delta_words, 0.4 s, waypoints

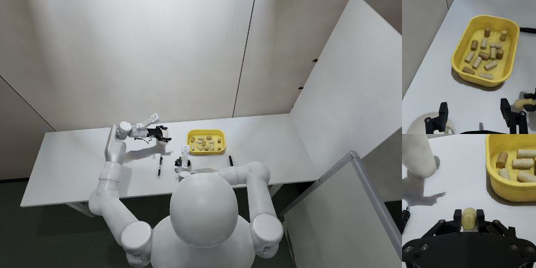R -119 1177 590, -13 61 78, 99 14 6, 18. L -203 1060 694, 75 58 31, 38 0 -92, 71. Camera 1248, -1 84 55, 100 1 0

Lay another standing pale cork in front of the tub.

R left 8 down 39 near 19 tipaway 0 close 5 L right 0 tipaway 0
